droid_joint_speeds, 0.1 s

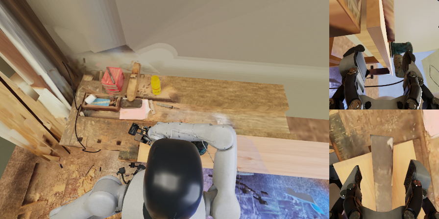R joints -148 91 149 -98 29 11 31, 336 160 118, 14 48 -87, 96 -27 0, 81. L joints 127 -40 -44 -108 19 -41 48, 148 149 17, 88 -47 0, -6 -11 99, 62. Camera 71 17 1153, 41 2 -91, 8 -100 2

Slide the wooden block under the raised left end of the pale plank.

[-0.01, 0.03, 0.00, 0.03, 0.00, 0.00, 0.00, 0.33, -0.04, -0.03, 0.01, 0.05, -0.01, -0.03, 0.00, 0.49]
